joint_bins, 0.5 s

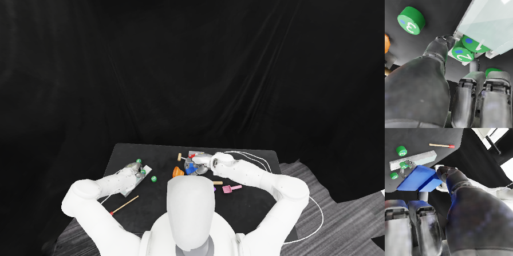R joints 99 -46 -16 102 -66 4 4, 413 17 229, -29 65 -70, -91 -41 0, 28, tips -34 -76 201, -33 -112 199, -19 -75 100, -1 -79 94, 18 -86 82. L joints 105 -51 -55 84 -53 -25 -15, 509 327 26, 16 -26 -95, 84 54 -1, 41, tips -47 70 199, -46 120 199, -27 76 99, -7 78 93, 13 87 85. Camera -89 -5 1209, 64 0 -77, 1 -100 0

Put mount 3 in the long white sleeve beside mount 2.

128 128 128 128 128 128 128 39 128 128 128 128 128 128 128 128 128 128 128 128 128 128 128 169 120 113 173 101 145 108 123 127 127 128 127 130 128 128 128 128 128 128 128 128 128 128
